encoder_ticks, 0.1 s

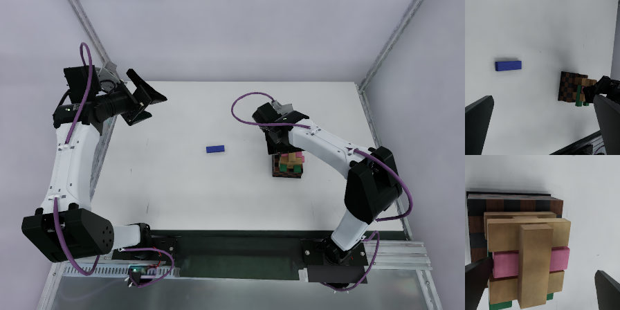R joints 36 102 80 -56 39 29, 330 -184 123, 49 -41 -77, -6 -90 43, 92. L joints 10 76 79 -39 34 -34, 366 264 299, 75 -42 -51, 11 -68 72, 92. Camera -103 13 852, 48 2 -88, 2 -100 -1
2456,3208,2960,1411,2491,2375,92,2164,2917,2948,1603,2431,1660,92

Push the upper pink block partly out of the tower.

2427,3210,2961,1371,2473,2371,92,2164,2917,2948,1603,2431,1660,92
